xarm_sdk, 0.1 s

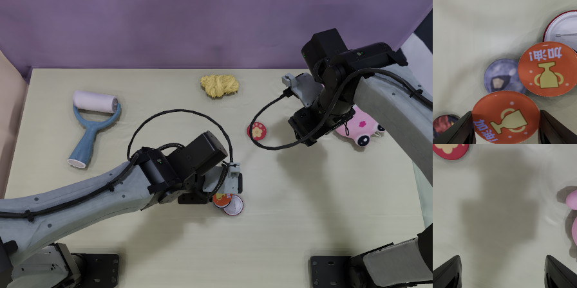R 295 -209 122, -1 0 -100, 56 -83 -1, 64. L 198 20 52, 16 -29 -94, -99 -2 -16, 49. Camera 63 -12 744, 30 1 -95, 1 -100 -1
right.set_servo_cartesian([295.5, -209.0, 122.1, -179.5, 0.4, 33.8])
right.set_gripper_position(557)
left.set_servo_cartesian([197.9, 20.2, 51.6, -170.5, -16.6, -91.6])
left.set_gripper_position(425)

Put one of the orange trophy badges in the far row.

right.set_servo_cartesian([295.7, -208.8, 122.3, -179.5, 0.3, 33.8])
right.set_gripper_position(563)
left.set_servo_cartesian([199.0, 18.7, 59.2, -169.6, -17.6, -91.8])
left.set_gripper_position(381)
